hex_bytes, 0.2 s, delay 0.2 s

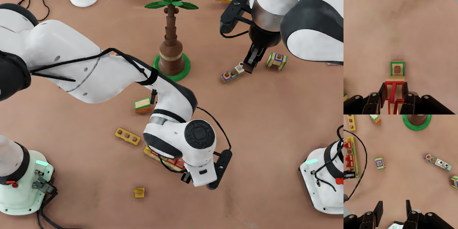R 198 645 423, 0 100 0, 52 0 86, 42. L 54 966 222, 1 100 0, -47 0 -88, 31. Camera 1048, -2 92 40, 100 2 0

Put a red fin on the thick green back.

8008008008008008008647E9801817800800800FFF
